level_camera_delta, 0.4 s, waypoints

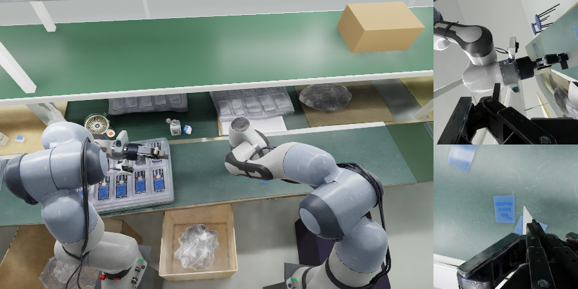R 136 1098 588, 8 99 11, -94 12 -31, 4. L -190 961 527, 99 0 -10, 4 94 33, 82. Camera 1221, 2 85 52, 100 -3 0

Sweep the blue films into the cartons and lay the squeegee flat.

R460460480501498543496 L500500499499500500499
